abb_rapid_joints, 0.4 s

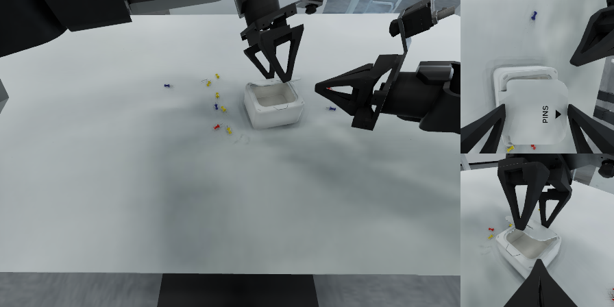R joints -68 70 82 -133 -75 -9 16, 472 -134 86, 55 76 -34, 81 -58 2, 0. L joints 91 -14 -93 78 125 -12 -81, 518 -62 81, -45 -37 -81, -82 -19 54, 72. Torso joints 160. Base. Camera 216 23 288, 51 1 -86, 1 -100 -1
T_ROB_R: MoveAbsJ [-68.0,70.0,82.4,-133.2,-75.2,-9.0,15.7], vmax, fine, tool0;
T_ROB_R: g_MoveTo 0.0;
T_ROB_L: MoveAbsJ [91.3,-14.2,-92.6,77.8,124.8,-12.4,-80.8], vmax, fine, tool0;
T_ROB_L: g_MoveTo 71.7;
Set_torso [160.0];
Set_base [0.0,0.0,0.0];

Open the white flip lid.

T_ROB_R: MoveAbsJ [-68.0,63.2,82.6,-131.6,-74.9,-12.5,17.4], vmax, fine, tool0;
T_ROB_L: g_MoveTo 70.3;
